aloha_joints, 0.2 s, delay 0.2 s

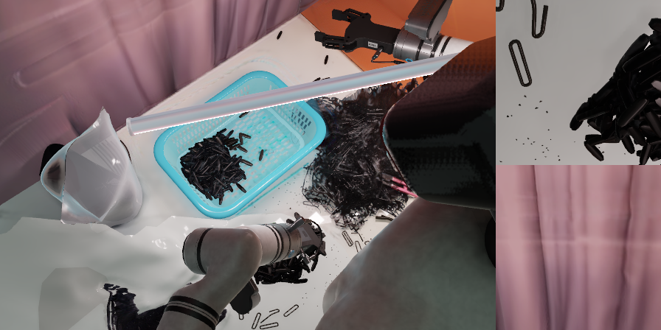R joints -12 120 -70 -74 -75 -47 80, 424 -317 147, 93 26 -26, 27 -96 -2, 62. L joints -21 -110 142 88 121 53 -307, 157 -43 12, -10 -58 -81, 99 -16 0, 4. Camera 68 206 789, 33 -28 -90, -66 -76 0
[-0.364, -1.921, 2.470, 1.540, 2.118, 0.918, -5.354, 0.07, -0.212, 2.099, -1.227, -1.283, -1.315, -0.814, 1.396, 1.00]

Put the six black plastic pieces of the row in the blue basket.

[-0.370, -1.903, 2.467, 1.594, 2.141, 0.934, -5.398, 0.00, -0.212, 2.099, -1.227, -1.283, -1.315, -0.814, 1.396, 1.00]
